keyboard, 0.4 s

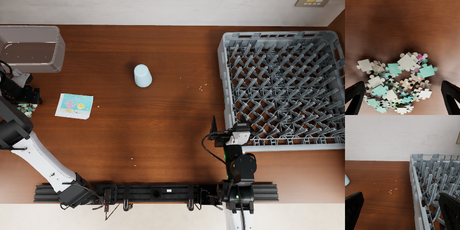R 195 709 214, -5 9 99, 100 2 5, 94. L -593 868 332, -5 100 -6, 100 5 3, 94. Camera 885, 1 95 30, 100 -1 0

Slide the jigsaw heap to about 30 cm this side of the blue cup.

L> a2 r1 w2
